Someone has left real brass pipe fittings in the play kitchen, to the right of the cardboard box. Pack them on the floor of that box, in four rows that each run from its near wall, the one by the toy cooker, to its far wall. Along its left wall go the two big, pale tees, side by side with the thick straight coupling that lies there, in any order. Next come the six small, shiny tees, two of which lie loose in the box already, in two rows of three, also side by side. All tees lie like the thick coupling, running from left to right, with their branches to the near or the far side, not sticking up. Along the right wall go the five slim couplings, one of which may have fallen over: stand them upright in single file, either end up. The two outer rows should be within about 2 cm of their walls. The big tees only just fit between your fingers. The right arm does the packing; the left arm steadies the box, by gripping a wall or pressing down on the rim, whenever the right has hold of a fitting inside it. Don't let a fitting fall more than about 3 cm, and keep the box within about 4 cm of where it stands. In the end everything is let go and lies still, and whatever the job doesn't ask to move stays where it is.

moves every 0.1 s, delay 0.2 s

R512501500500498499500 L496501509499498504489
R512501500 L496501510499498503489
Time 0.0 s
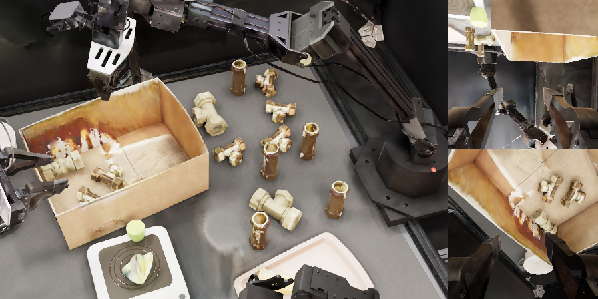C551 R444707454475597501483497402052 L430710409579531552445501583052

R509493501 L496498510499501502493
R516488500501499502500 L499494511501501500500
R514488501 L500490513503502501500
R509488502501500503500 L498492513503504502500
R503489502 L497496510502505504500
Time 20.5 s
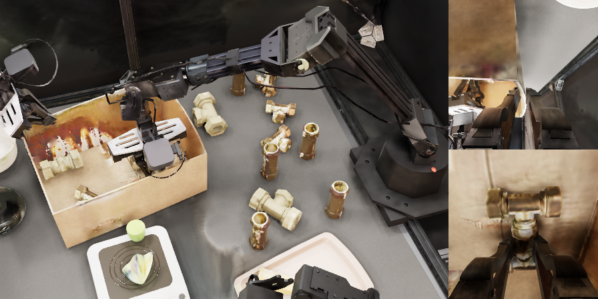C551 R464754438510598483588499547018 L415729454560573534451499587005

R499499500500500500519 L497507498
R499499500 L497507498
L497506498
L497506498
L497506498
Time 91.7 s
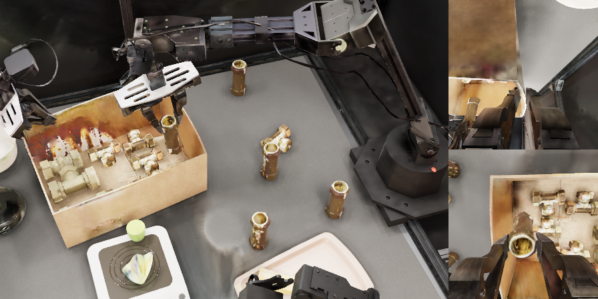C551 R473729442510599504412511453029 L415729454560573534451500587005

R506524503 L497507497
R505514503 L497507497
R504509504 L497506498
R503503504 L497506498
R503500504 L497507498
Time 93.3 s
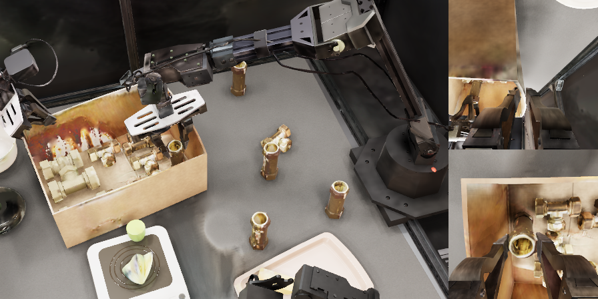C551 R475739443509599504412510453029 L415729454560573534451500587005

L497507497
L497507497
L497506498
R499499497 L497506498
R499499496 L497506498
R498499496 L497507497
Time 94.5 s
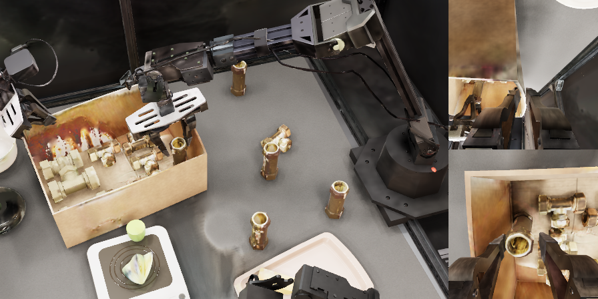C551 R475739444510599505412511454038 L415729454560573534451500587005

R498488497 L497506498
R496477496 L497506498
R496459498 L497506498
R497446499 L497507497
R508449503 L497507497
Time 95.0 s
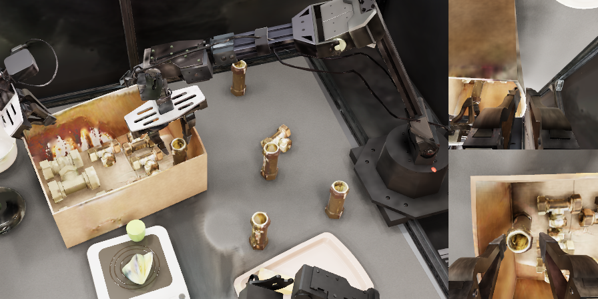C551 R474731443510599505412511454038 L415729454560573534451500587005

R518458507 L497506498
R533478512498496502507 L497506498
R544494517496493503507 L497506498
R554511523495490505505 L497507497
R560522527494489507500 L497507497
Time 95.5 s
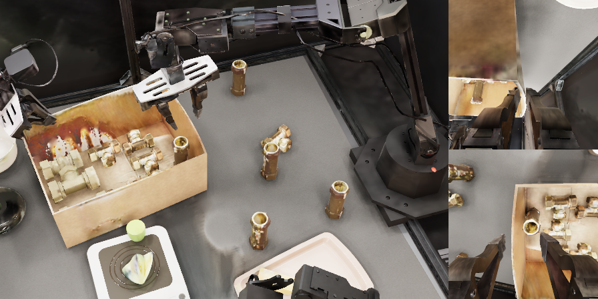C551 R487718446506600503415507448044 L415729454560573534451500587005

R562530525494487508500 L497506498
R562534523493487508500 L497506498
R561539519494489507500 L497506498
R559543516495491506500 L497506498
R552544512497495503500 L497507497
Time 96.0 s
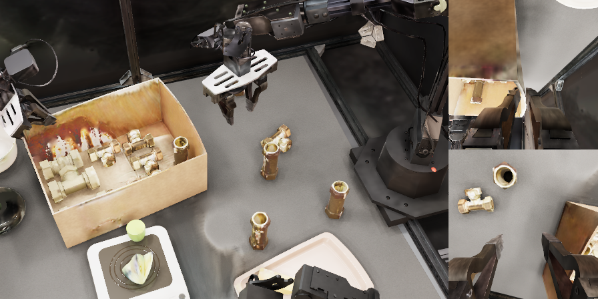C551 R513729456494600494428491431045 L415729454560573534451500587005

R546543509 L497507497
R536537506 L497506498
R529532504 L497507498
R518521502 L497506498
R509512502 L497507497
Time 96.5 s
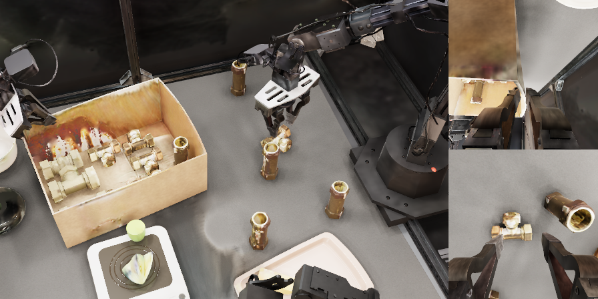C551 R529743460491599493431489429045 L415729454560573534451500587005

R504507501 L497507497
R503507501 L497506498
R503507501 L497506498
R503507501 L497506498
R503506501 L497507497
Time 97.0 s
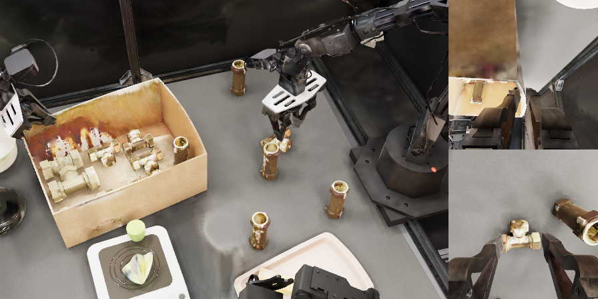C551 R530743460490599493430488429045 L415729454560573534451500587005

R502504500 L497507497
R501502500 L497506498
L497506498
L497506498
L497507497
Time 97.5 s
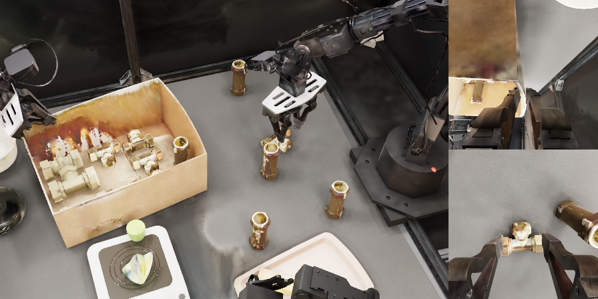C551 R531745460492599492430489429045 L415729454560573534451500587005

L497507497
L497506498
L497506498
L497506498
R499510499 L497506498
R499520498 L497506498
R498526498 L497507497
R498527497 L497507497
R499518498 L497506498
R499508498 L497506498
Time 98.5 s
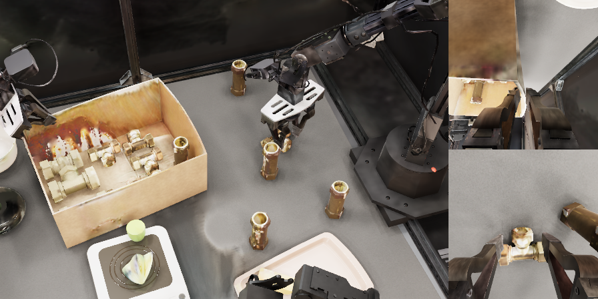C551 R530753460492599492429489430045 L415729454560573534451500587005

R500502498 L497506498
R500501498 L497507497
R500501498500499500460 L497507497
R500501498500499500460 L497506498
R500500498500499500468 L497507498
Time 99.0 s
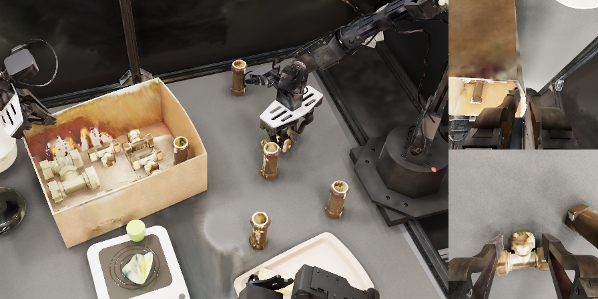C551 R530755460492599492429489430032 L415729454560573534451500587005

R500500498500499500483 L497506498
R500500499500499500483 L497507497
R500500499500499500483 L497507497
R500499499 L497506498
L497506498
R500491500 L497506498
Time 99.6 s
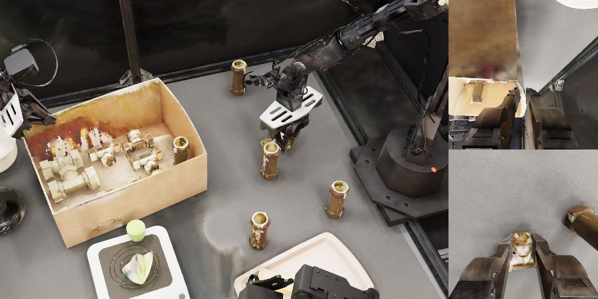C551 R530755459492599492430489430018 L415729454560573534451500587005

R500484500 L497507497
R499475501 L497507497
R496468503 L497506498
R495471504 L497506498
R494475504 L497506498
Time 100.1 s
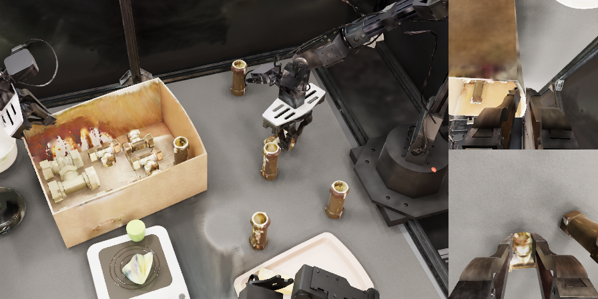C551 R532748458494599491431489429018 L415729454560573534451500587005

R494484504 L497507497
R494490504 L497507497
R495494504 L497506498
R494494504 L497506498
R494494504 L497506498
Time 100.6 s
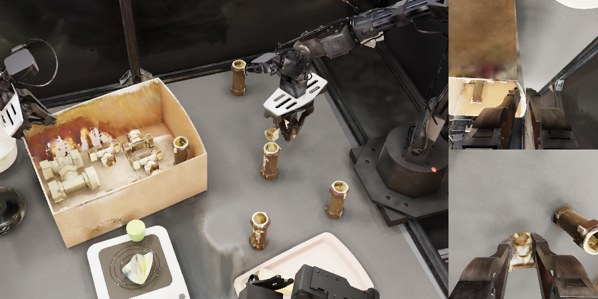C551 R532744458494599491431489428018 L415729454560573534451500587005

R494494504 L497507497
R496496503 L497507497
R498498502 L497506498
R499499502 L497506498
L497506498
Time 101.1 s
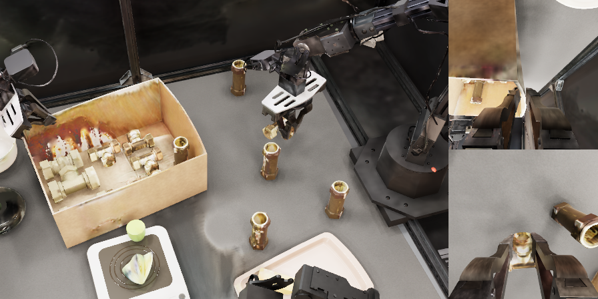C551 R530743459492599492430489429018 L415729454560573534451500587005

L497507497
L497507497
L497506498
R492490498 L497506498
R485480496 L497506498
R472465492 L497506498
R462454487 L497507497
R450452483 L497507497
R443457482 L497506498
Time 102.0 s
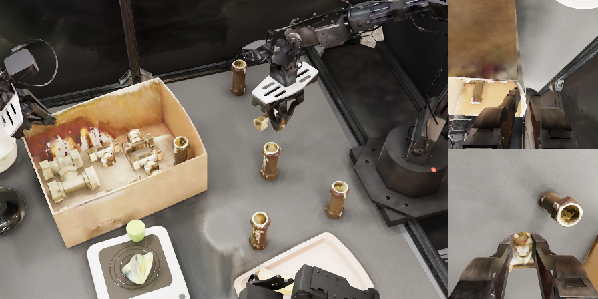C551 R519730457491599492429488430018 L415729454560573534451500587005

R436467480 L497506498
R432474479 L497506498
R429482478 L497506498
R427487477 L497507497
R427489477500502499490 L497507497
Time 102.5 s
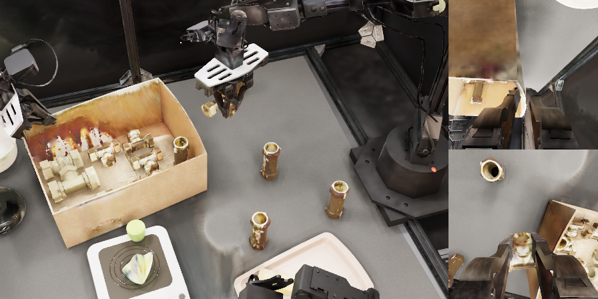C551 R494718449492599492429488430018 L415729454560573534451500587005

R426489476500505500490 L497506498
R427490477501508500490 L497506498
R428490477501509500490 L497506498
R438500479501509501490 L497507497
R448510482500508501490 L497507497
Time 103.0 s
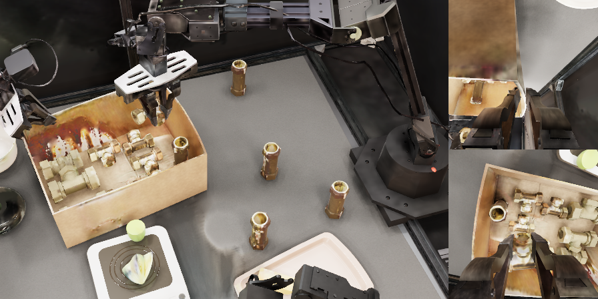C551 R459715438493599493422490439018 L415729454560573534451500587005

R464529487500508501490 L497506498
R476543490500509501490 L497506498
R488554494501509501490 L497506498
R495562495501508501490 L497507497
R500559495501504501490 L497507497
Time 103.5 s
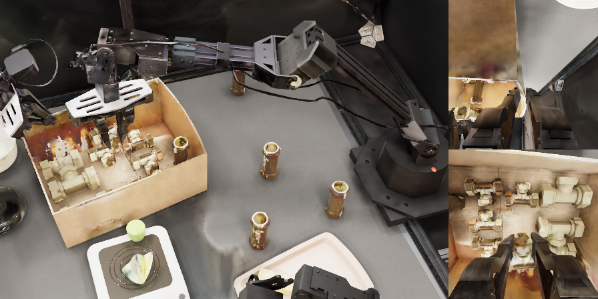C551 R446733435492599494413490451018 L415729454560573534451500587005

R501551495 L497506498
R501535495 L497506498
R501524496 L497506498
R501514496 L497507497
R502509496 L497507497
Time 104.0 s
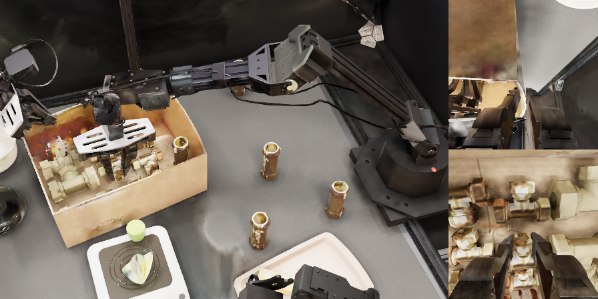C551 R446751435491599495412489454018 L415729454560573534451500587005

R501503497 L497506498
R502500497 L497506498
R501499497 L497506498
R501499497 L497507497
R501499497 L497507497
R501499497 L497506498
R501499496 L497506498
R501499497 L497506498
R501498497 L497507497
R501499497 L497507497
R501499497 L497506498
R501499497 L497506498
R501499497 L497506498
R502499497 L497507497
R501499497500500500523 L497507497
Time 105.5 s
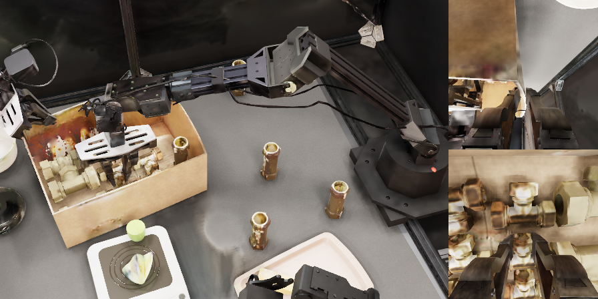C551 R446754434490599495412489454018 L415729454560573534451500587005

R500499498499500500523 L497506498
R500498499499501500518 L497506498
R500497501 L497506498
R499497503 L497507497
R499498503 L497507497
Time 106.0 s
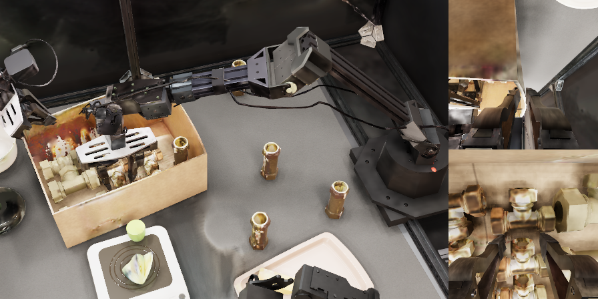C551 R446754433491599494412489453039 L415729454560573534451500587005

R499498503 L497506498
R500486502 L497506498
R501474503 L497506498
R508451499500500500500 L497506498
R513432494 L497506498
R521423489498499500507 L497507497
R528423484496497497507 L497507497
